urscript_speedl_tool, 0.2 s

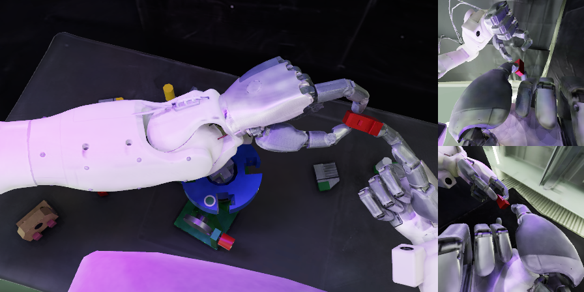R 224 455 198, -66 -62 42, 13 -65 -75, 40, tips -48 -68 201, -44 -116 201, -21 -75 99, -2 -79 92, 15 -87 82. L 172 426 221, 95 31 -11, 30 -70 65, 16, tips -42 85 194, -42 109 196, -20 75 102, 0 77 96, 19 83 84. Camera 796, 0 92 40, 100 0 0

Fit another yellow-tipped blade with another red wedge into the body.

speedl(in_tool([0.002, 0.000, 0.094, -0.17, -0.01, 0.03]), a=5) # right
rq_move(141) # right
set_thumb([0.000, 0.000, 0.000]) # right
set_index([0.000, 0.000, 0.000]) # right
set_middle([0.000, 0.000, 0.000]) # right
set_ring([0.000, 0.000, 0.000]) # right
set_little([0.000, 0.000, 0.000]) # right
speedl(in_tool([0.000, 0.000, 0.000, 0.00, 0.00, 0.00]), a=5) # left
rq_move(255) # left
set_thumb([0.000, 0.000, 0.000]) # left
set_index([0.000, 0.000, 0.000]) # left
set_middle([0.000, 0.000, 0.000]) # left
set_ring([0.000, 0.000, 0.000]) # left
set_little([0.000, 0.000, 0.000]) # left
